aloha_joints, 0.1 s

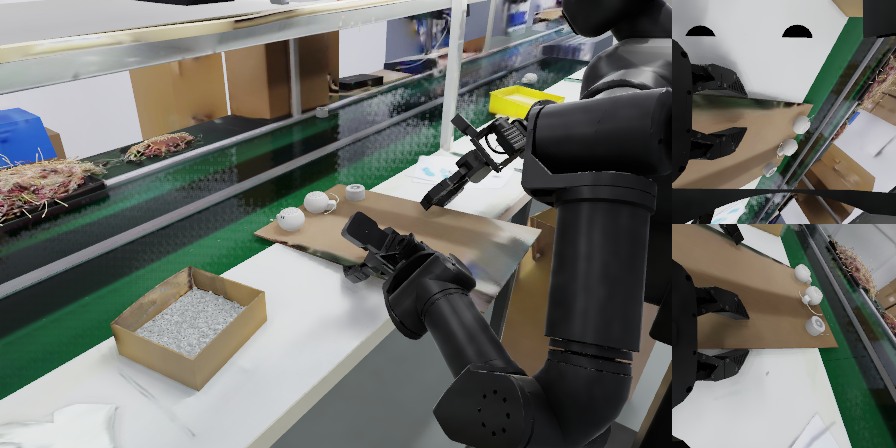R joints 1 -11 -25 -121 -81 89 -34, 425 -210 33, 53 40 -75, 3 -89 -46, 55. L joints 15 36 -21 -128 72 16 36, 424 102 34, 76 -32 -57, 4 -84 53, 55. Camera -88 802 610, 55 -67 -49, -78 -63 0
[0.261, 0.636, -0.364, -2.231, 1.261, 0.281, 0.633, 0.51, 0.019, -0.185, -0.437, -2.114, -1.416, 1.557, -0.592, 0.51]

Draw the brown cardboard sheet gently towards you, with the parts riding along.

[0.378, 0.669, -0.332, -2.299, 1.236, 0.261, 0.590, 0.51, 0.166, -0.204, -0.436, -2.217, -1.519, 1.479, -0.646, 0.50]
